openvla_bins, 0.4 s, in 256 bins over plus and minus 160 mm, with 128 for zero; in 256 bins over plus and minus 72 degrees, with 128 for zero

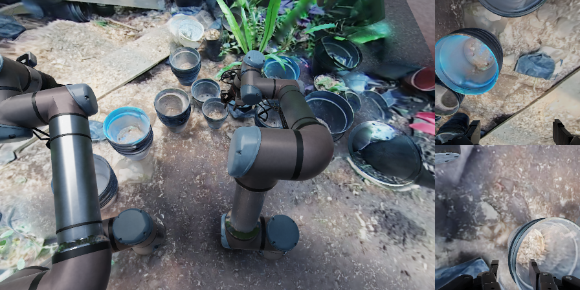R 58 -181 1159, -26 42 87, -96 -17 -20, 40. L -482 -162 802, 1 -1 100, -100 -2 1, 87. Camera 1088, 2 -46 -89

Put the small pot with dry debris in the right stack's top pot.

126 132 136 128 128 128 87 128 128 128 128 128 128 254
